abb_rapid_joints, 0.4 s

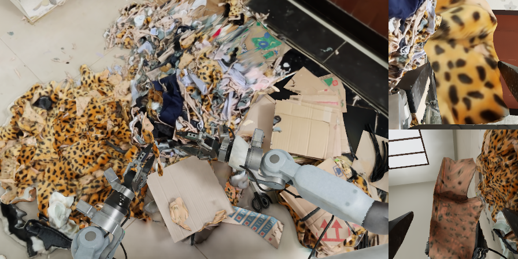R joints -48 56 -24 83 117 -22 -21, 457 61 275, 47 88 -6, -8 -2 -100, 100. L joints 82 -50 -12 -93 -114 19 25, 437 140 279, 76 -65 -7, 8 0 100, 76. Camera 119 82 1181, 37 -8 -93, -20 -98 0
T_ROB_R: MoveAbsJ [-48.2,55.9,-23.5,82.5,117.3,-21.5,-21.2], vmax, fine, tool0;
T_ROB_R: g_MoveTo 100.0;
T_ROB_L: MoveAbsJ [81.8,-50.2,-12.1,-93.2,-113.7,19.4,25.2], vmax, fine, tool0;
T_ROB_L: g_MoveTo 75.8;

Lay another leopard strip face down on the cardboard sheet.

T_ROB_R: MoveAbsJ [-46.4,59.6,-24.0,80.1,117.1,-21.2,-19.7], vmax, fine, tool0;
T_ROB_R: g_MoveTo 101.4;
T_ROB_L: MoveAbsJ [80.6,-52.8,-10.3,-94.1,-112.6,17.8,23.3], vmax, fine, tool0;
T_ROB_L: g_MoveTo 61.1;
